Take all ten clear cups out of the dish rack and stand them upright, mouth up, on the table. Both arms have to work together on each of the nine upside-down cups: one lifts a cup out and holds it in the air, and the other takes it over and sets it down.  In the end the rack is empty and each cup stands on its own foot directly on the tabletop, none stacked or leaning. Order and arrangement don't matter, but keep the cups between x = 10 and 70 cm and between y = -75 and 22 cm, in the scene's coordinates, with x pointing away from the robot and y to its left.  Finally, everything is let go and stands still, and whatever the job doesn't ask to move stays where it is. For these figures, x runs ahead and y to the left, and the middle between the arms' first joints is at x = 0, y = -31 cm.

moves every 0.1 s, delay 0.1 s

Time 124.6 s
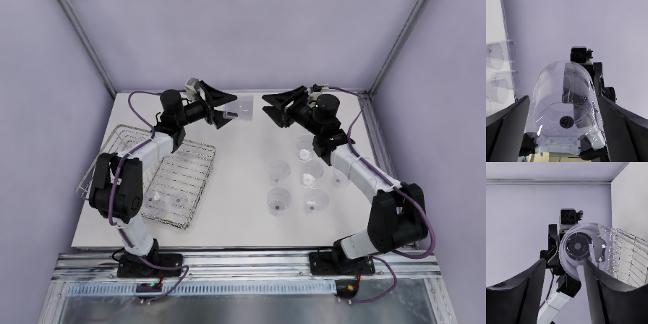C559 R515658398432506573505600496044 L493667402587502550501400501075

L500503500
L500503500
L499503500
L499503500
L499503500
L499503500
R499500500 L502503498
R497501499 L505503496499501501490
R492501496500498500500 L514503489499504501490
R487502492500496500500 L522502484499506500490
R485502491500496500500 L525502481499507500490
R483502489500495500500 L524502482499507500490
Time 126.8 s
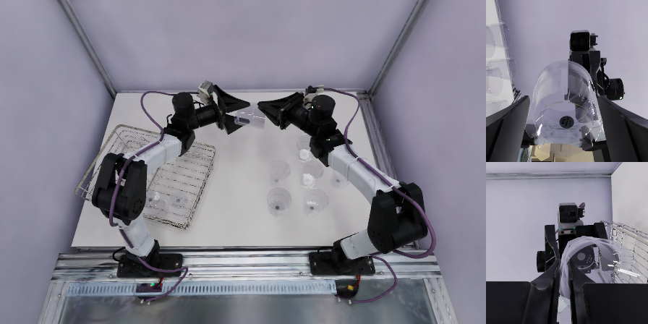C559 R511659396430508571505600494009 L503667395591501542501400500075

R497498497 L500503500
R498498498 L500503499
R499499498 L500503500498500500516
R499498499 L500503500498500500516
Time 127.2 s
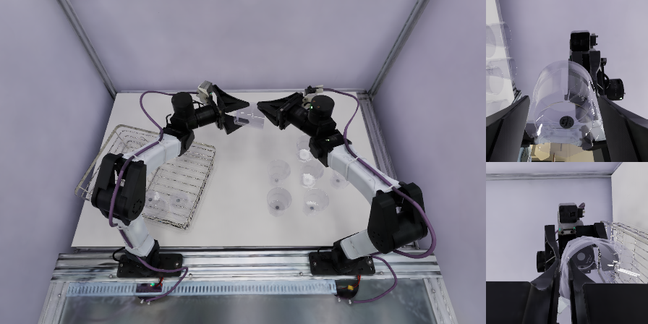C559 R511659396430508571505600494009 L502667395591502542502400500075

R507499504502501499492 L492503506498498500515
R518501511500505500494 L484500512501495500500
R531505519498508500494 L471497520503492499500
R540505524497511500494 L462497527504490499500
